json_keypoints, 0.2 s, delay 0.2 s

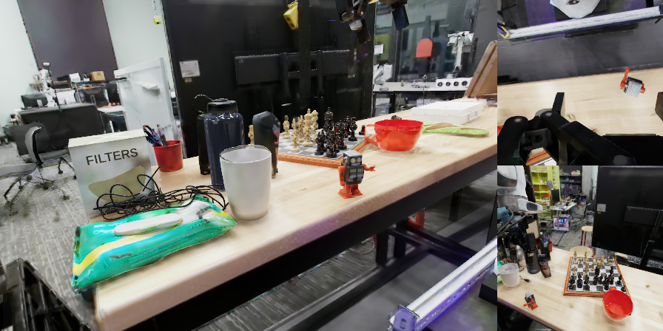R 255 88 309, -25 -19 -95, 12 97 -22, 88. Camera -75 581 259, 82 -47 -31, -52 -85 -8
{"arm": {"points": [285.3, 110.5, 423.5, 248.5, 36.2, 321.4, 261.9, 140.3, 297.5]}}

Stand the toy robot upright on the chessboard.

{"arm": {"points": [286.2, 116.3, 402.5, 263.5, 43.9, 295.0, 256.9, 150.1, 278.8]}}
